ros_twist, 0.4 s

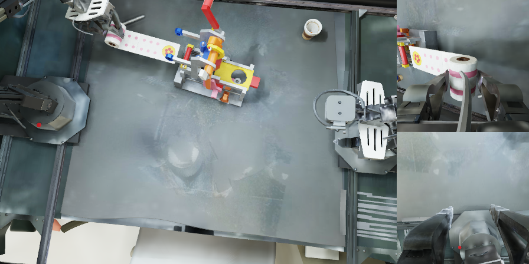R -33 -281 245, -1 26 -97, 100 0 -1, 48. L 205 286 128, -7 -52 -85, 16 84 -52, 39. Camera -196 22 919, 19 1 -98, 9 -100 1

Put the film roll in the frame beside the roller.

right_twist: {linear: {x: 0.001, y: 0.000, z: -0.002}, angular: {x: 0.00, y: 0.00, z: 0.00}}
right_gripper: {position: 0.049}
left_twist: {linear: {x: -0.005, y: -0.021, z: -0.006}, angular: {x: 0.01, y: 0.03, z: 0.01}}
left_gripper: {position: 0.000}
